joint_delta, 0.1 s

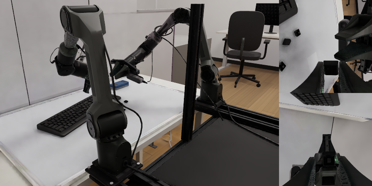R joints 14 110 -60 85 64 35, 322 -23 172, 2 93 -37, -98 -5 -17, 24. L joints -13 101 -53 -84 57 51, 316 43 179, 10 -89 -44, -15 -45 88, 15. Camera -427 667 480, 61 -70 -36, -75 -66 0

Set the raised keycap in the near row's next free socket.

R497494508493501502499 L503489511498498498494
